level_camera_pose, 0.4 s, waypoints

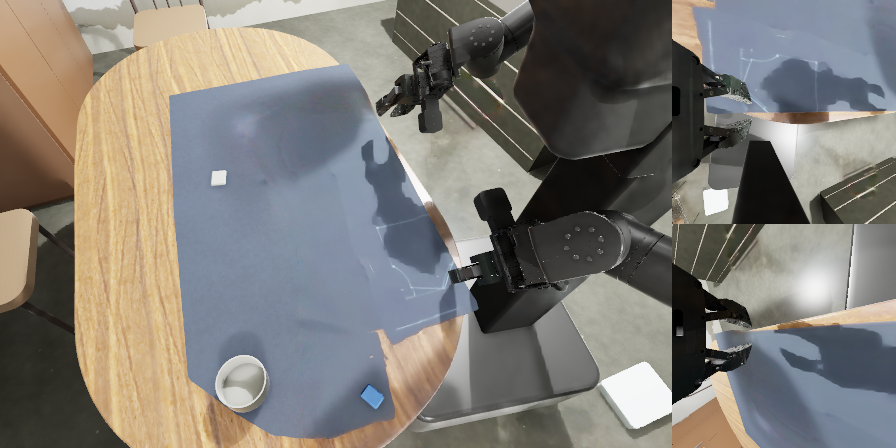R 145 686 864, -34 84 42, -93 -25 -26, 34. L 281 726 382, -10 93 36, 96 0 27, 33. Camera 749, 0 82 58, 100 -1 0
R536672466466584542407475474034 L570681345490593536596500527033

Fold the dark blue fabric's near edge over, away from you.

R537681467467584543407476474033 L569683346490593536596500527033
